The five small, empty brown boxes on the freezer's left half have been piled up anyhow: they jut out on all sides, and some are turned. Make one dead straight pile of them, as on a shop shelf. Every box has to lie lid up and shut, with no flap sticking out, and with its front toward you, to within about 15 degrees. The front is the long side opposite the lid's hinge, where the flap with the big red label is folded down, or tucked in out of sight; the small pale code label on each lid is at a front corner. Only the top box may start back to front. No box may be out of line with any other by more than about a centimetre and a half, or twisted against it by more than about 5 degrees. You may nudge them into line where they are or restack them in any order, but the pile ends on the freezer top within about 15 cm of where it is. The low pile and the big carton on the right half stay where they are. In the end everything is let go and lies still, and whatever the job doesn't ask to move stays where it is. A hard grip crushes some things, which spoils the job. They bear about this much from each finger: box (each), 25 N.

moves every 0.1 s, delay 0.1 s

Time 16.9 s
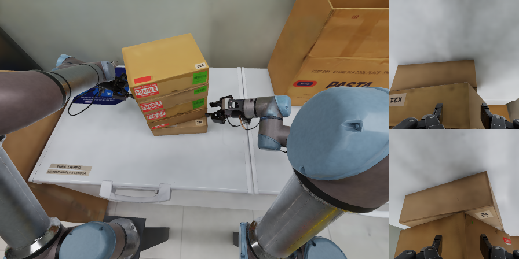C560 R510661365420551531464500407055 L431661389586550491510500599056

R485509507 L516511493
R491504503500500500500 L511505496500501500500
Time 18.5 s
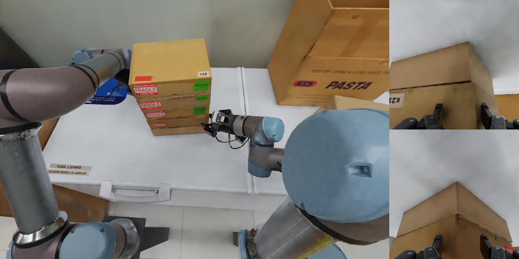C560 R509661352436559549439500421055 L446661392584540464539500592056

R499499498 L502502500
L501502500
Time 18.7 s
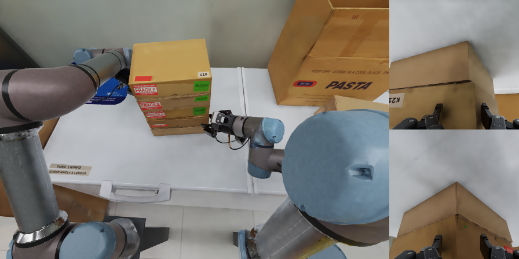C560 R509661352436559549439500421055 L446661392584540464540500592056

L501502500
hold
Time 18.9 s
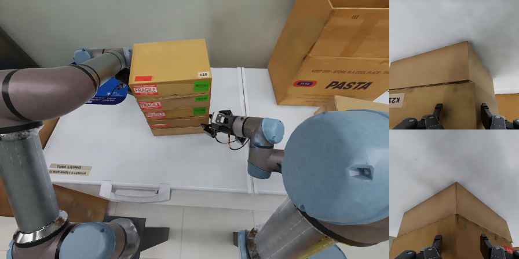C560 R509661352436559550439500421055 L446661392584540464540500592056

hold
hold
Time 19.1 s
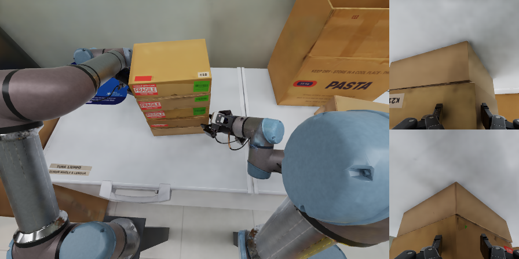C560 R509661351436559550439500421055 L446661392584540464540500592056

hold
R502499498500500500532 L498501502499500500532
R504499497500500500532 L496501503499500500532
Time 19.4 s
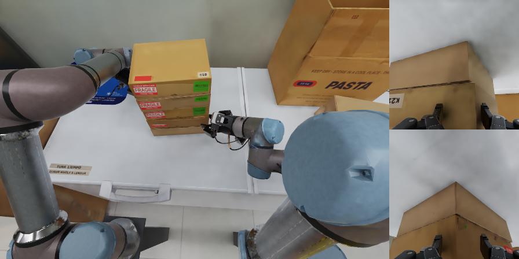C560 R509661351436559550439500421055 L446661392584540464540500592056

R512494489500500500532 L485494509499499500532
R521489483500500500532 L473487514500498500532
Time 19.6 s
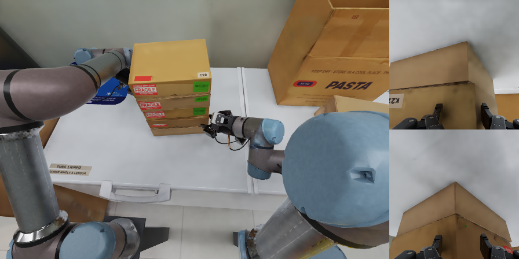C560 R509661351436559550439500421065 L446661393584540463540500592069

R526473479500500500522 L462471512500496500519
R529458477500500500508 L455456508500494500505
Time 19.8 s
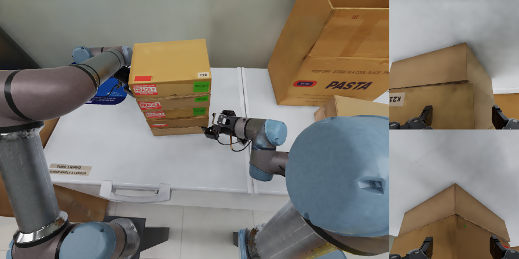C560 R512659349436559550439500421088 L443659395584540464539500592088

R528444479 L453444500500491500500
R527435481 L452434494500489501500
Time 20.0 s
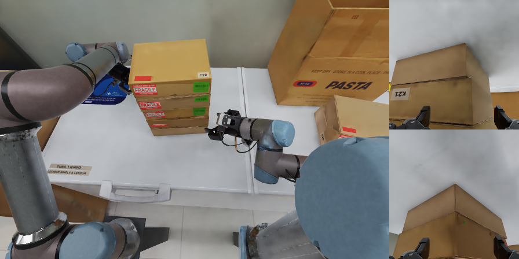C560 R515654346436559550439500421087 L437655395585540466537501593088

R524436483 L456434491500489501500
R522440485 L460438489500488500500
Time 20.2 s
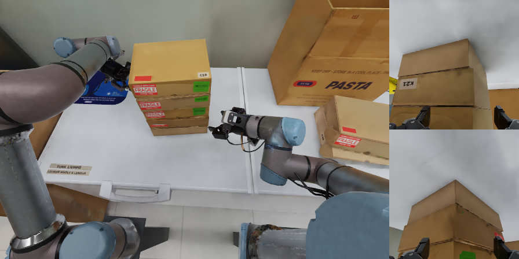C560 R518646344436559550439500421087 L432646395587540470532500595088

R517453489 L469453490500491500500
R513466492 L477466492500493500500
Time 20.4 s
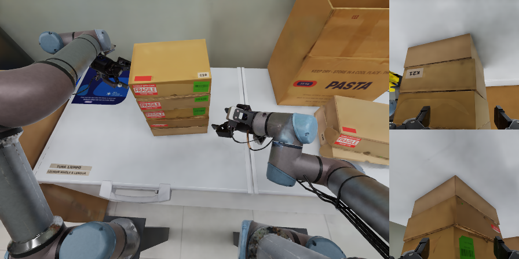C560 R521639342436559550439500421087 L427639393588540474528500596088

R508479495 L485479495500495500500
R505488497 L491488497
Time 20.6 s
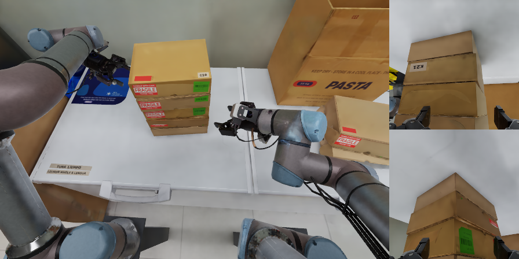C560 R522635341436559550439500421087 L424635392588540477525500597088

R503494499 L495493498
R502497500 L497496499
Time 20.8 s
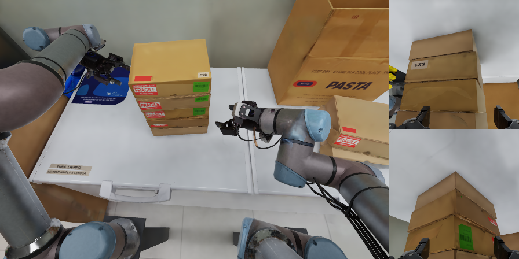C560 R523634341436559550439500421087 L424635392589540477525500597088

R502498501 L498497499
R501498501 L499498500
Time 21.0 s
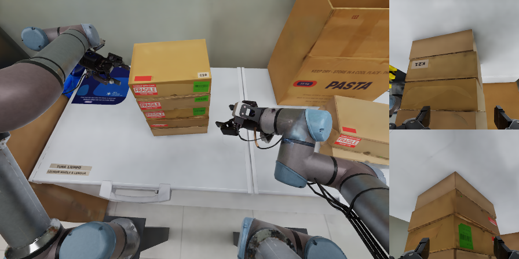C560 R523634341436559550439500421087 L424634392589540478524500597088

hold
hold
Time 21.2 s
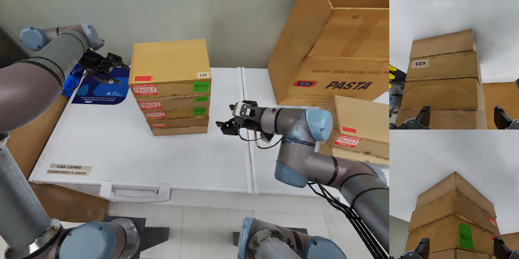C560 R523634341436559550439500421087 L423634392589540478524500597088

hold
hold
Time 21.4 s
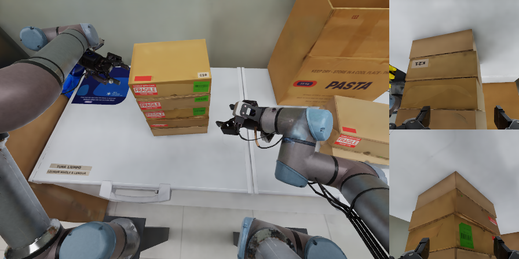C560 R523633341436559550439500421087 L423634392589540478524500597088

hold
hold
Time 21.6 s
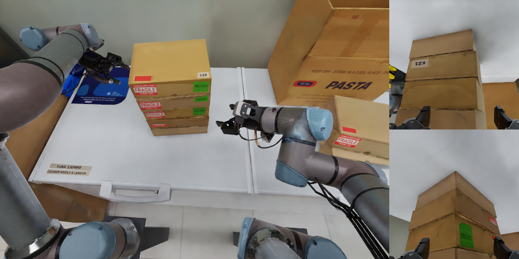C560 R523633341436559550439500421087 L423634392589540478524500597088

hold
hold
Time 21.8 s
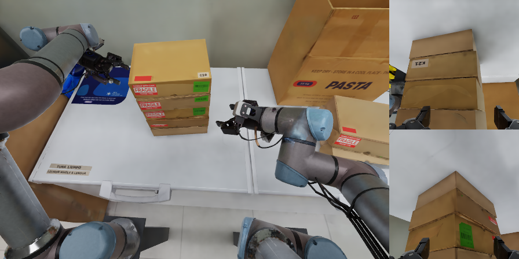C560 R523633341436559550439500421087 L423634392589540478524500597088

hold
hold
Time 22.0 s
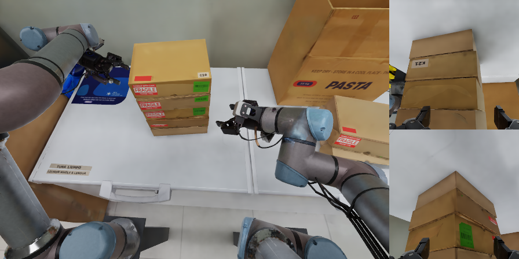C560 R523633341436559550439500421087 L423634392589540478524500597088

hold
hold
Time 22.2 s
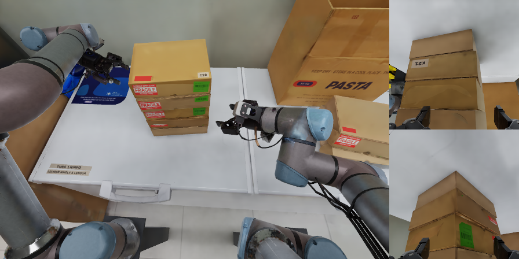C560 R523633341436559550439500421087 L423634392589540478524500597088

hold
hold
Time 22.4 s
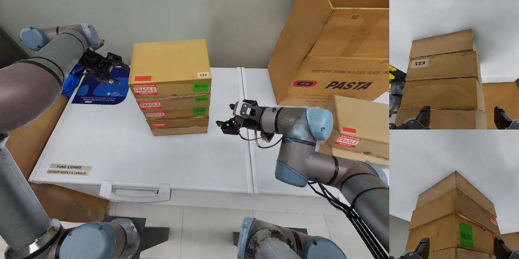C560 R523633341436559550439500421087 L423634392589540478524500597088

hold
hold
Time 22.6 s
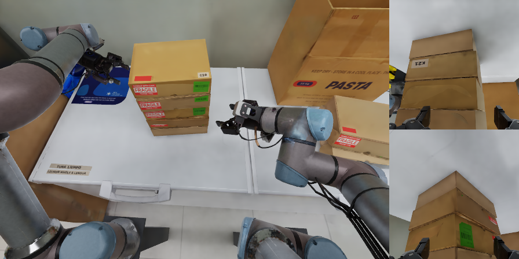C560 R523633341436559550439500421087 L423634392589540478524500597088

done
